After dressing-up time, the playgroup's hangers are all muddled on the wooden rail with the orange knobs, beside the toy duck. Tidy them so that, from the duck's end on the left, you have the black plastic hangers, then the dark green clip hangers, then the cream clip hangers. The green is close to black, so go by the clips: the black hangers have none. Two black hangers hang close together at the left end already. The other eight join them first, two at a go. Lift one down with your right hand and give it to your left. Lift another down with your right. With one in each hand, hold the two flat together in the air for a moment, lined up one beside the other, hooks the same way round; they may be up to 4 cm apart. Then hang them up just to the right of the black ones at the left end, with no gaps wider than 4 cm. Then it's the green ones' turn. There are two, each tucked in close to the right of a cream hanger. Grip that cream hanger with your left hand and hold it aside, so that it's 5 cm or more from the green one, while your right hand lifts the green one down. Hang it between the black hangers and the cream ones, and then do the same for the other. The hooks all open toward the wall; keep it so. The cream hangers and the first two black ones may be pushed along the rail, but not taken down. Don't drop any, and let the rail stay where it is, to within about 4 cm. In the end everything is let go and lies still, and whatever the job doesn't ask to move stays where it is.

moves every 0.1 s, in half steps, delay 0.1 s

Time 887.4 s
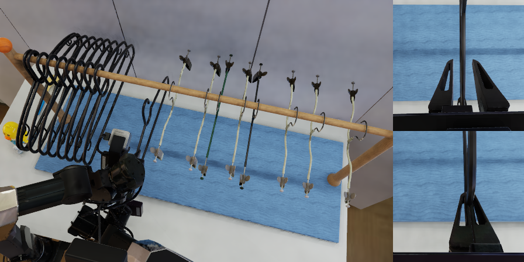C565 R456721309522540589597500476004 L459696325517564575597500477027

hold
L503506505498500500500
L505514513
L506524527
L508536535497500503500
L505536532
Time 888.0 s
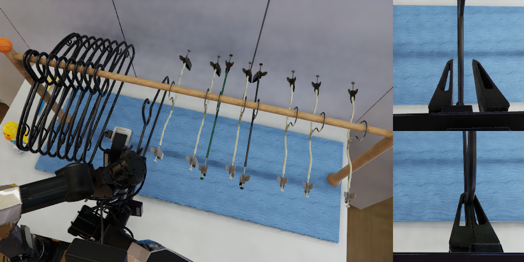C565 R456721309522540589597500476004 L461698328519565574597499476027

L504528526
L501516514499500502472
L499508506500500502472
L500504502500500502486
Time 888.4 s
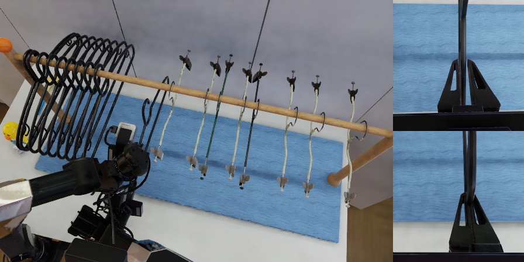C565 R456721309522540589597500476004 L461702331518566573597499476009

hold
L500504500
L500504500
hold
hold
L500504502
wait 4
R498500500500500500525
R498500500500500500525
R498502500500500500517
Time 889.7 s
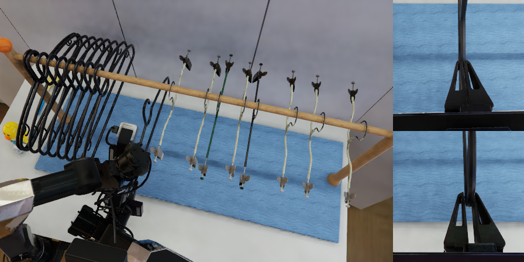C565 R456721309522540589597501476018 L462703332518566573597500476004

L498494499
L498494499
L498496499
hold
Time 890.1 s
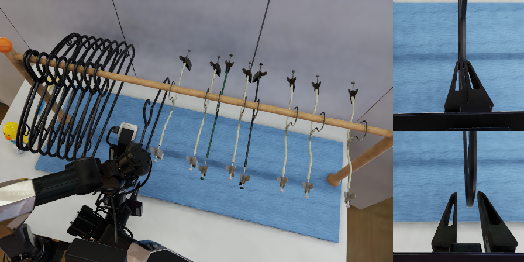C565 R456721309522540589597501476028 L462703331518566573597500476004

R500518500
R501534498
R524538490 L494486491
R547532483 L488472484502500500497
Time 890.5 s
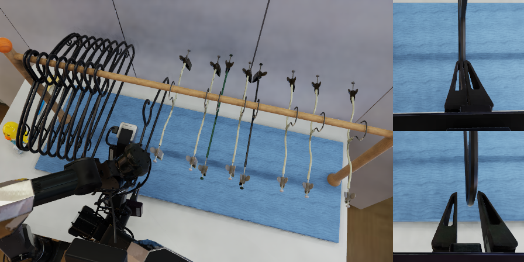C565 R456724309521540589597502476028 L461703331517567573597500476004

R576508474 L476440469507500496497
R592486470 L469418456509500496497
R609474466 L456396463509500494497
R616472462 L450386481508502492497
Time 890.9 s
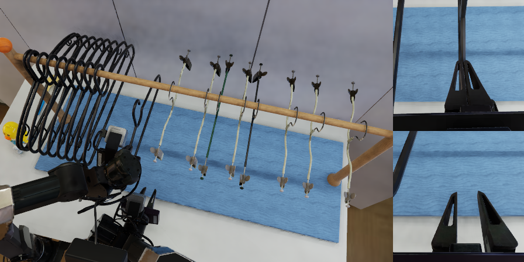C565 R473724303522539589597501476028 L455690324517563575597502476004

R593478468 L446392498506500492497
R567484478 L447402508503498495497
R532496488 L455420517
R515502494 L462430523
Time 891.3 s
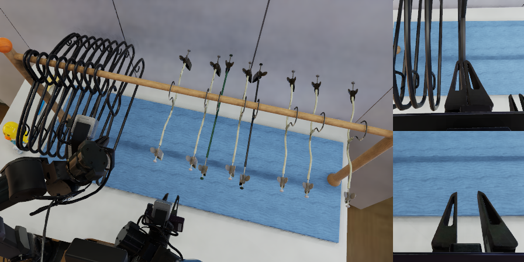C565 R486721298522539589597500476028 L444670325518560578597501477004

L486464536
L505488546
L514508550
L516510552
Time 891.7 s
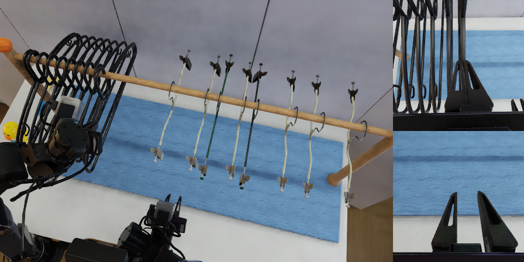C565 R487721298522539589597500476028 L442665332518561577597501477004

L513520536496500501497
L509530521492500502497
L503536505490500502497
L500530500490500502497
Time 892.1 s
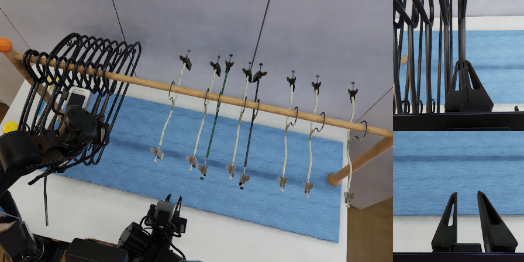C565 R487721298522540589597501476028 L443669337518563575597501476004

L498518499494500501497
L498512499
L498512500
L500512500
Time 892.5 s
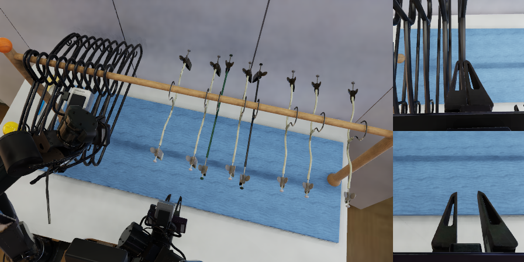C565 R487721298522540589597501476028 L443670336519564574597500476004

L500512500
L500512500
L500510500
L500510500
L500508500
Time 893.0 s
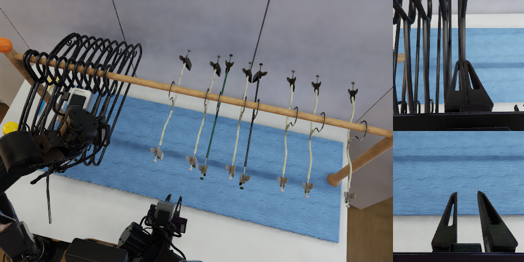C565 R487721298522540589597501476028 L443670336518564574597500476004

L500508500
L500506500
hold
hold
